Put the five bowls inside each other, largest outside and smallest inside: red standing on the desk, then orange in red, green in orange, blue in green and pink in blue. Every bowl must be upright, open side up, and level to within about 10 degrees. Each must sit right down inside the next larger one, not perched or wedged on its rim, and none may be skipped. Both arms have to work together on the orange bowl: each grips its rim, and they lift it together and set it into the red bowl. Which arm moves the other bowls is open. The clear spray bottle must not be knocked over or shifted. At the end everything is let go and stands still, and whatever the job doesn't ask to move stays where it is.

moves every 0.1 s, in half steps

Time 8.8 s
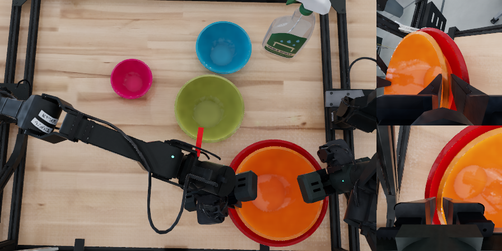C580 R575705252479597494406478475015 L528702237563566459424562481011

R507482503503500499505 L498502499500500500514
R505458502 L502500501500500500507
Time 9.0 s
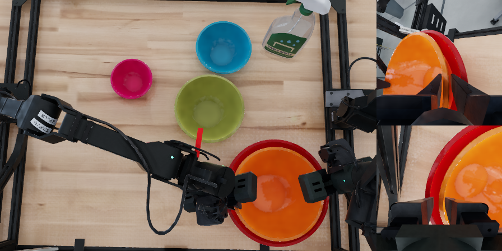C580 R576703252479598495406479475018 L527701236564565458424562482016

R489452524500502500500 L490484508500500500505
R470454543 L482470520
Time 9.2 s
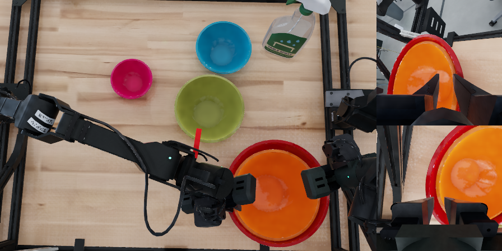C580 R575698255480598496405480476017 L526699237563565458424562482018

R440470576499508506516 L447466535
R422480596499512506516 L419466543
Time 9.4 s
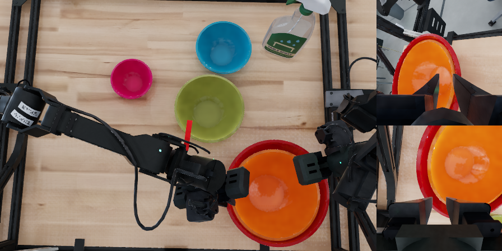C580 R568696264479598496404478480027 L520694240563565458424562482018

R412494607500518509513 L394480551501498503518
R410500608500520511500 L381490556501498503518
